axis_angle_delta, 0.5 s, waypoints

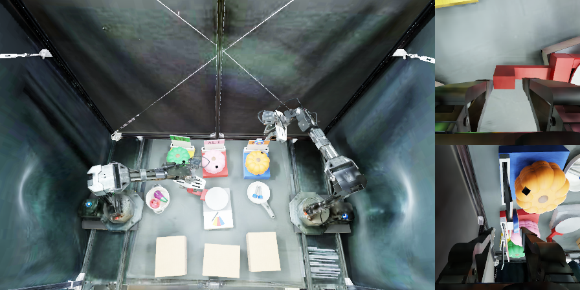R 329 -237 232, -3 51 -86, -100 0 4, 35. L 100 131 75, 0 0 -100, -25 -97 0, 34. Camera -227 4 1244, 44 0 -90, 1 -100 1

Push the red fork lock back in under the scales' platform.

right position: 0.0 0.0 0.0; gripper: 3.6
left position: -0.9 -3.0 -0.2; rotation: 0.97 0.14 -0.20 0.6; gripper: 3.3
